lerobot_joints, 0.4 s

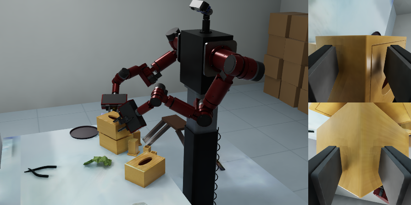R joints 150 -92 29 47 96 -38 -54, 543 -38 167, 29 85 -44, -95 32 0, 36. L joints -107 -111 111 -96 -9 71 -56, 558 145 181, 54 -58 -61, 29 -56 78, 44. Camera 940 1743 901, -32 -88 -34, -94 34 0
{"right_j1.pos": 150.2, "right_j2.pos": -91.9, "right_j3.pos": 29.1, "right_j4.pos": 46.6, "right_j5.pos": 95.6, "right_j6.pos": -38.0, "right_j7.pos": -54.5, "right_grip.pos": 46, "left_j1.pos": -107.0, "left_j2.pos": -110.5, "left_j3.pos": 111.3, "left_j4.pos": -95.6, "left_j5.pos": -8.9, "left_j6.pos": 70.9, "left_j7.pos": -55.6, "left_grip.pos": 56}

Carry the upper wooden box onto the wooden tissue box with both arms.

{"right_j1.pos": 149.6, "right_j2.pos": -93.2, "right_j3.pos": 26.1, "right_j4.pos": 49.0, "right_j5.pos": 92.0, "right_j6.pos": -34.4, "right_j7.pos": -48.6, "right_grip.pos": 45, "left_j1.pos": -106.7, "left_j2.pos": -108.4, "left_j3.pos": 109.5, "left_j4.pos": -98.4, "left_j5.pos": -11.9, "left_j6.pos": 73.2, "left_j7.pos": -54.7, "left_grip.pos": 54}
